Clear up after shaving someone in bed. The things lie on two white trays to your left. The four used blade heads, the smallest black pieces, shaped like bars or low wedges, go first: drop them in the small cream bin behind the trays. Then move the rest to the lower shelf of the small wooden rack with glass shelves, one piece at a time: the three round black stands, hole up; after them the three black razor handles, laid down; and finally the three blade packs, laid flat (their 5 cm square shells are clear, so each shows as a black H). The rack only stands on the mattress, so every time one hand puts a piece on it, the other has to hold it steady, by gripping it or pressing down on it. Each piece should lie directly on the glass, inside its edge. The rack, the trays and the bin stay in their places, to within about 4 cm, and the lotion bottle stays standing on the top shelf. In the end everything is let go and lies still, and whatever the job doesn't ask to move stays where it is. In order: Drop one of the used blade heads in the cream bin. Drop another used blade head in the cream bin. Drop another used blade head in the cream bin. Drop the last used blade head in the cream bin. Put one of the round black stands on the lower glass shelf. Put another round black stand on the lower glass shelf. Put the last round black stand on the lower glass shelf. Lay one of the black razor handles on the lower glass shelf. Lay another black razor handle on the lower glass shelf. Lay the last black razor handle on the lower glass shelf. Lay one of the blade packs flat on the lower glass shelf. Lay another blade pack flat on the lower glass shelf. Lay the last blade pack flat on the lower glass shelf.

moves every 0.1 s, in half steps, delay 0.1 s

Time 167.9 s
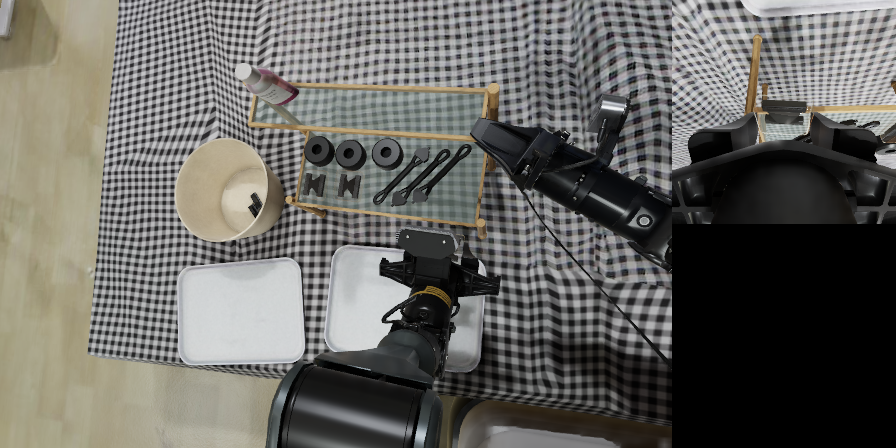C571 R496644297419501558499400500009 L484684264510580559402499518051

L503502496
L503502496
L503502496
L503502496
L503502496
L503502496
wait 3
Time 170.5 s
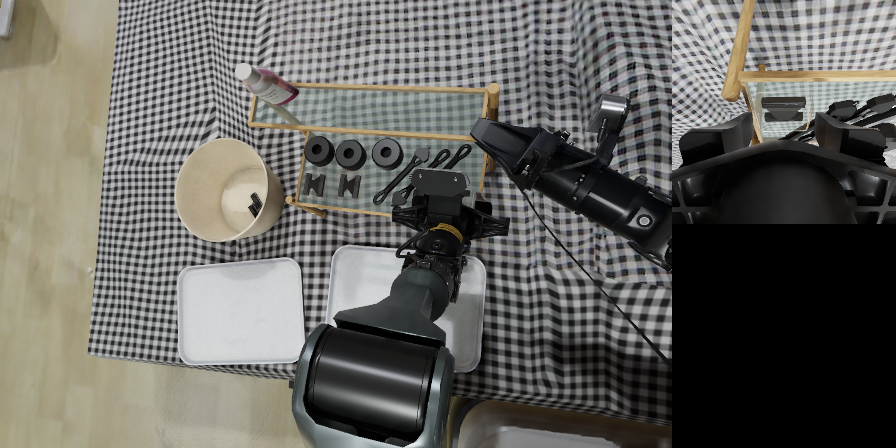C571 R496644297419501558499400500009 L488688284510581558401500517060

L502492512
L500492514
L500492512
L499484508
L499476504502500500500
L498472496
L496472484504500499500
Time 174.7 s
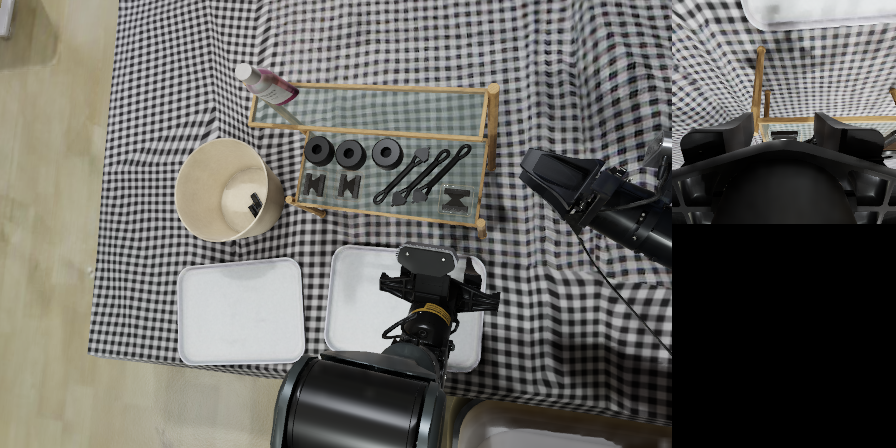C571 R509646286418506557495400503049 L484685258511580559402500518059

R507474505505500507500
R507474505503500508500
R507474505503500508500
R507476505503500508500
R507476505503500508500
R507476505503500508500
R507476505503500508500
R507476505503500508500
R505478505503500508500
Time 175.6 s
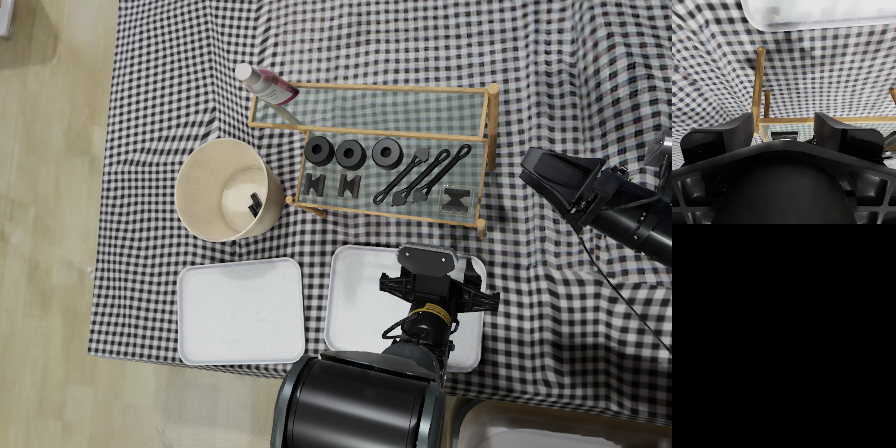C571 R509645286418505557496400502049 L484685258511580559402500518059

R502484504503500506500
R500492500
R500494500
R500494500
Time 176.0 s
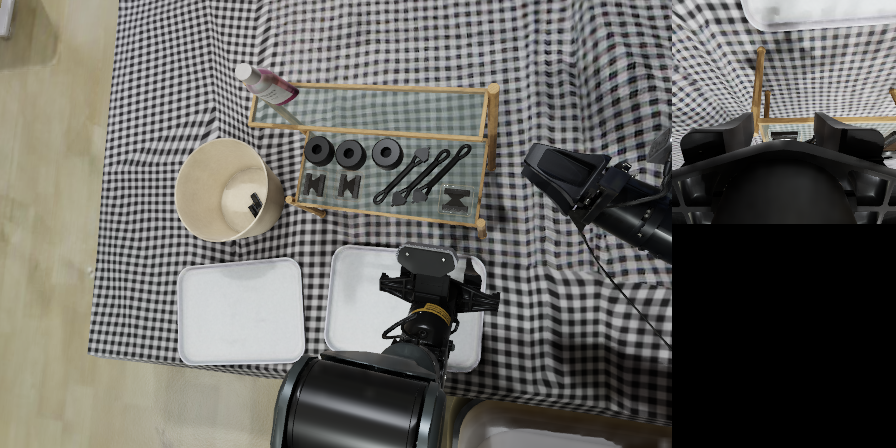C571 R510643286418502557498400501049 L484685258511580559402500518059

R500496500
R500496500
R500496500
hold
R500496500
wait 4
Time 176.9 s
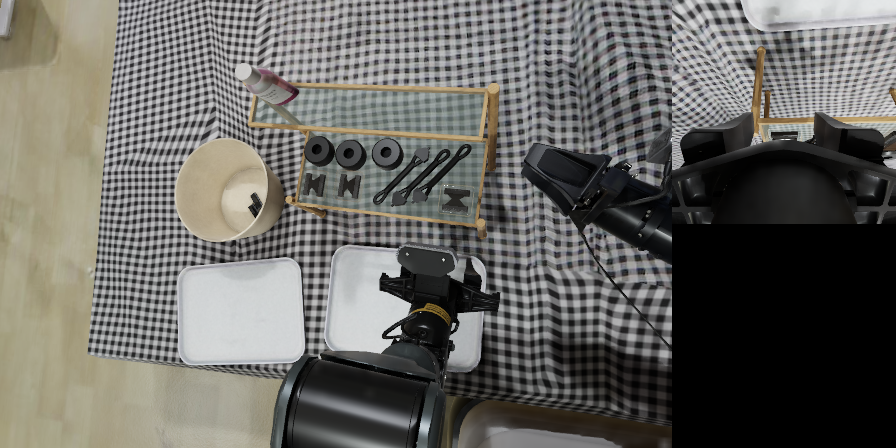C571 R510643286418502557498400501049 L484685258511580559402500518059

hold
hold
hold
hold
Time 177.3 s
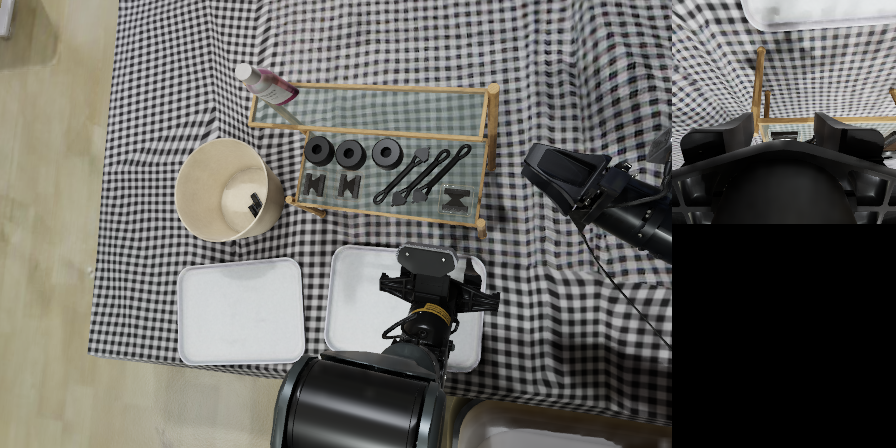C571 R510643286418502557498400501049 L484685258511580559402500518059

hold
hold
hold
hold
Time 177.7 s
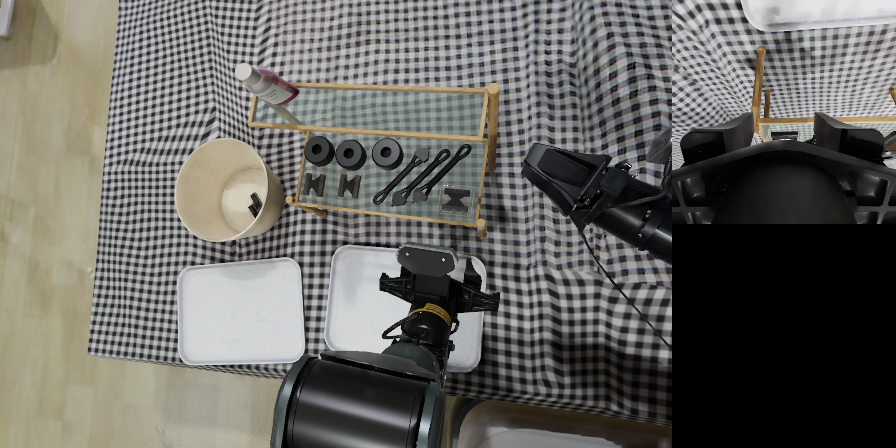C571 R510643286418502557498400501049 L484685258511580559402500518059

hold
hold
hold
hold
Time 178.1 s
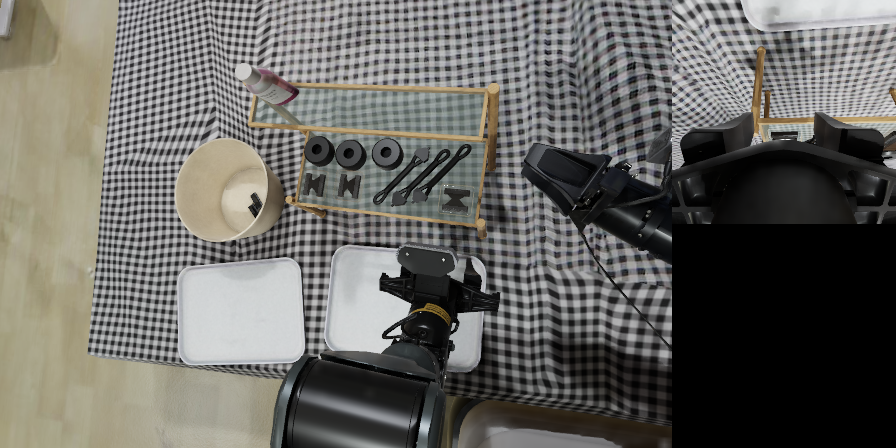C571 R510643286418502557498400501049 L484685258511580559402500518059

done
